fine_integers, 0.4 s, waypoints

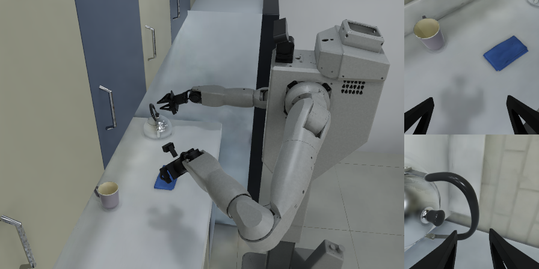R 716 -481 179, 93 10 -35, 35 10 93, 38. L 508 158 248, 57 -41 -71, -58 -81 0, 88. Base. Camera 164 1419 1325, 14 -81 -56, -99 -16 0
71579,-48080,17868,13496,15940,10402,3784,50772,15845,24846,25747,-8223,10633,8825,0,0,0

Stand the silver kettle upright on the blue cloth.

74351,-47619,17093,13387,15933,10471,3900,50772,15848,24846,25753,-8225,10637,9000,0,0,1
